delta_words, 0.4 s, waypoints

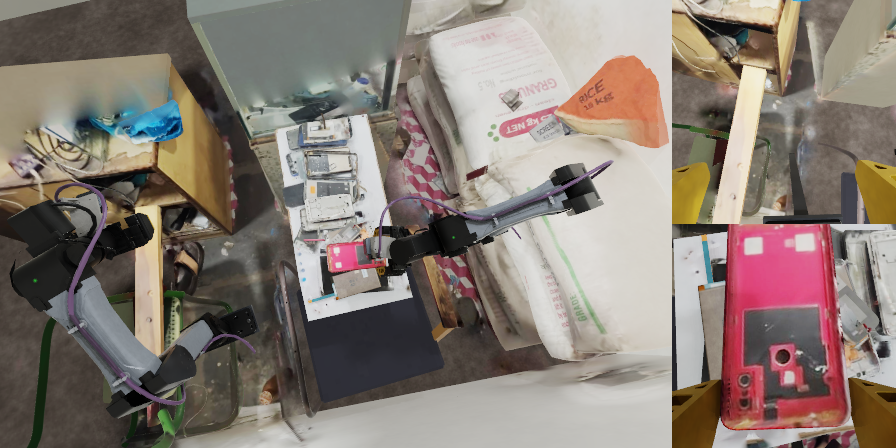R 117 920 99, -58 81 -4, -8 -1 100, 76. L -465 727 124, -16 89 42, 94 0 34, 93. Camera 1029, 0 98 19, 100 0 0

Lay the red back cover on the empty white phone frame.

R left 67 down 2 away 150 ccw 18 close 7 L right 0
